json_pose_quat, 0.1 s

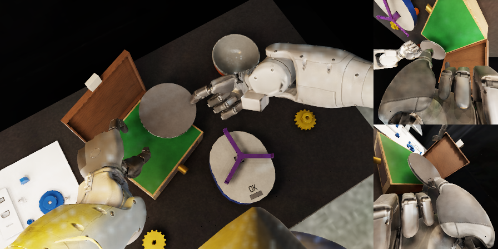R 493 -136 120, 13 99 -4, 1 3 100, 5, tips -38 -86 190, -35 -100 193, -22 -78 99, -2 -81 93, 16 -87 81. L 450 28 187, 12 -40 -91, 96 28 0, 51, tips -49 66 193, -47 130 199, -20 79 100, 0 81 94, 18 85 83. Camera 222 31 955, 26 -15 -95, -50 -86 0
{"right": {"position": [0.493, -0.136, 0.120], "rotation": [0.044, 0.050, 0.718, 0.693], "gripper": 0.005, "thumb": [-0.038, -0.086, 0.190], "index": [-0.035, -0.100, 0.193], "middle": [-0.022, -0.078, 0.099], "ring": [-0.002, -0.081, 0.093], "little": [0.016, -0.087, 0.081]}, "left": {"position": [0.450, 0.028, 0.187], "rotation": [0.172, 0.585, 0.782, -0.129], "gripper": 0.051, "thumb": [-0.049, 0.066, 0.193], "index": [-0.047, 0.130, 0.199], "middle": [-0.020, 0.079, 0.100], "ring": [0.000, 0.081, 0.094], "little": [0.018, 0.085, 0.083]}}

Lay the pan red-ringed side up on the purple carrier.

{"right": {"position": [0.494, -0.141, 0.147], "rotation": [0.047, 0.049, 0.718, 0.692], "gripper": 0.000, "thumb": [-0.039, -0.085, 0.190], "index": [-0.036, -0.101, 0.193]}, "left": {"position": [0.451, 0.029, 0.187], "gripper": 0.052, "thumb": [-0.049, 0.067, 0.193]}}
